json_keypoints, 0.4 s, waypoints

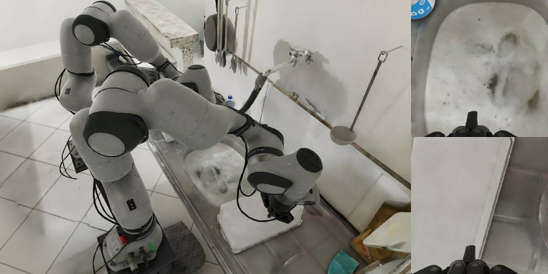R 400 -540 203, 0 15 -99, 12 -98 -15, 0. L 472 -74 138, 10 -31 -95, -99 -7 -8, 0. Camera -22 -827 1052, 35 61 -71, 86 -51 -1
{"right": {"points": [400.4, -557.8, 321.6, 398.9, -529.6, 204.5, 401.3, -549.5, 201.4]}, "left": {"points": [459.9, -36.9, 251.8, 461.7, -74.5, 137.4, 481.6, -73.1, 139.0]}}

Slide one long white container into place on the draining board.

{"right": {"points": [402.5, -639.5, 242.1, 408.9, -592.5, 131.4, 410.4, -611.5, 125.2]}, "left": {"points": [476.3, -174.5, 186.3, 466.6, -243.2, 87.9, 486.6, -243.2, 87.9]}}
